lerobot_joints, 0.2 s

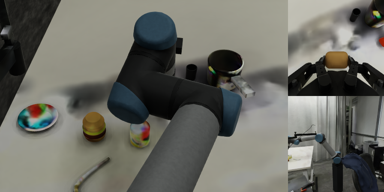R joints -131 -54 63 -120 -85 -13, 723 -414 864, 33 -16 -93, -45 -89 0, 56. Camera 15 -147 1561, 71 -23 -67, -31 -95 0
{"j1.pos": -130.6, "j2.pos": -54.0, "j3.pos": 63.4, "j4.pos": -120.5, "j5.pos": -84.7, "j6.pos": -12.9, "grip.pos": 66}

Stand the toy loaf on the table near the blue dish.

{"j1.pos": -130.5, "j2.pos": -53.9, "j3.pos": 63.1, "j4.pos": -120.4, "j5.pos": -84.6, "j6.pos": -13.2, "grip.pos": 19}
